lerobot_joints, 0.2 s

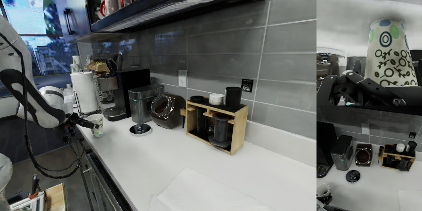R joints 42 -3 15 -148 -109 144 139, 350 401 69, 79 22 -58, -27 96 -1, 88. Camera 228 -463 445, 51 79 -34, 83 -56 -6
{"j1.pos": 42.1, "j2.pos": -2.7, "j3.pos": 15.3, "j4.pos": -148.2, "j5.pos": -109.2, "j6.pos": 143.8, "j7.pos": 138.8, "grip.pos": 100}

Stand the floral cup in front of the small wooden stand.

{"j1.pos": 41.3, "j2.pos": -2.6, "j3.pos": 14.8, "j4.pos": -147.1, "j5.pos": -109.3, "j6.pos": 144.8, "j7.pos": 137.5, "grip.pos": 93}
